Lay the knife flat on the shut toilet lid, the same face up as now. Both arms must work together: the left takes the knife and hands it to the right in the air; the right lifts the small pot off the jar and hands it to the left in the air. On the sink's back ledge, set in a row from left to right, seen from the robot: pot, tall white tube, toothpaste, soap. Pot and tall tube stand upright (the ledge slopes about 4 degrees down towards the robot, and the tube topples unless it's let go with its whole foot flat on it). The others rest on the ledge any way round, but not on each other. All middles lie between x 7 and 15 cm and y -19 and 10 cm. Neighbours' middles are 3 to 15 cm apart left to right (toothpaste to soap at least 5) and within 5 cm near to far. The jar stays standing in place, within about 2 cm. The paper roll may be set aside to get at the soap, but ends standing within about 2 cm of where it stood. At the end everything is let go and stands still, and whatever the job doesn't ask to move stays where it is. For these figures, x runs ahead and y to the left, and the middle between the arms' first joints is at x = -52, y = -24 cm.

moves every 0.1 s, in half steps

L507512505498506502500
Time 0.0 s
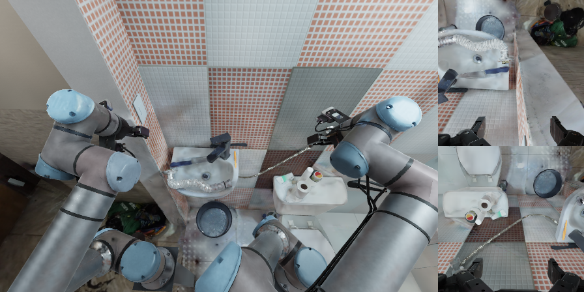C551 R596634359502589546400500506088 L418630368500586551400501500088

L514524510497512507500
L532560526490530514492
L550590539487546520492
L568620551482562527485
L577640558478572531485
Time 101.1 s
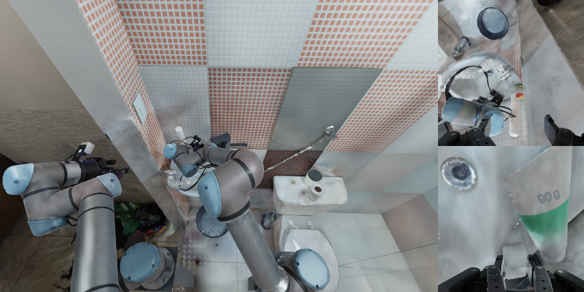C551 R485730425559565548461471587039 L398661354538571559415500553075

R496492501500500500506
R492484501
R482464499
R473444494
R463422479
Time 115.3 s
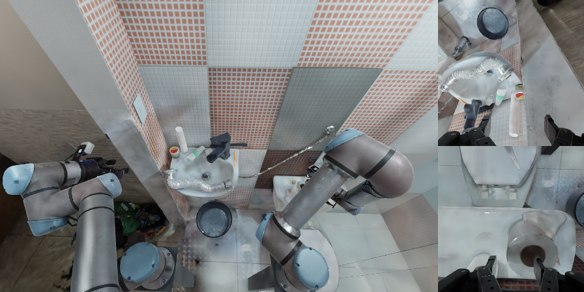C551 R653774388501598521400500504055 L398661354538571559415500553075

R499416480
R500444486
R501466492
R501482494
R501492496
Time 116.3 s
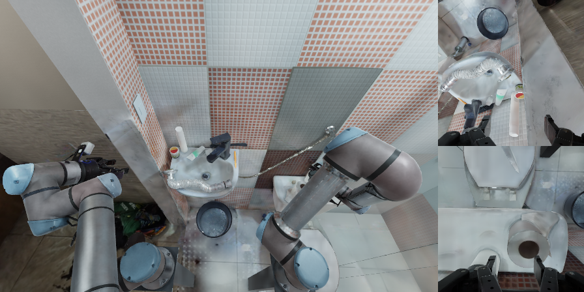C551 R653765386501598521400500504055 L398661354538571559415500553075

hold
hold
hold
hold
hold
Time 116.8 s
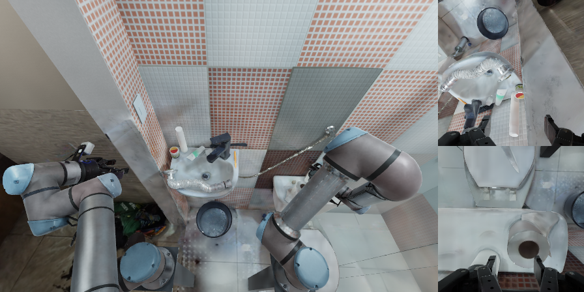C551 R653765386501598521400500504055 L398661354538571559415500553075

hold
hold
hold
hold
hold
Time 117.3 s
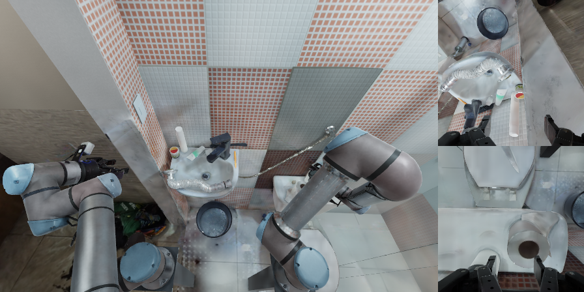C551 R653765386501598521400500504055 L398661354538571559415500553075

done
